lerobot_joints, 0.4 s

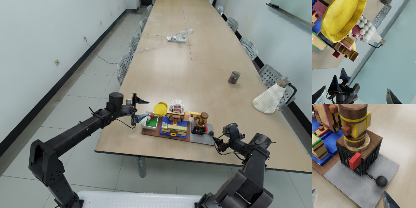R joints -45 81 56 -35 -55 -56, 317 -422 159, 77 38 -51, 44 -90 -1, 70. L joints -28 102 85 -6 35 -103, 415 -22 255, 40 -85 -33, 54 -7 84, 63. Camera -64 -69 820, 67 0 -74, 2 -100 2
{"right_j1.pos": -45.4, "right_j2.pos": 80.7, "right_j3.pos": 55.6, "right_j4.pos": -35.0, "right_j5.pos": -55.2, "right_j6.pos": -55.6, "right_grip.pos": 80, "left_j1.pos": -27.6, "left_j2.pos": 101.8, "left_j3.pos": 85.2, "left_j4.pos": -6.2, "left_j5.pos": 34.8, "left_j6.pos": -102.5, "left_grip.pos": 72}

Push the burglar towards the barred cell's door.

{"right_j1.pos": -45.0, "right_j2.pos": 75.0, "right_j3.pos": 58.0, "right_j4.pos": -42.5, "right_j5.pos": -55.3, "right_j6.pos": -52.9, "right_grip.pos": 80, "left_j1.pos": -29.2, "left_j2.pos": 97.3, "left_j3.pos": 79.3, "left_j4.pos": -2.5, "left_j5.pos": 29.4, "left_j6.pos": -84.3, "left_grip.pos": 80}
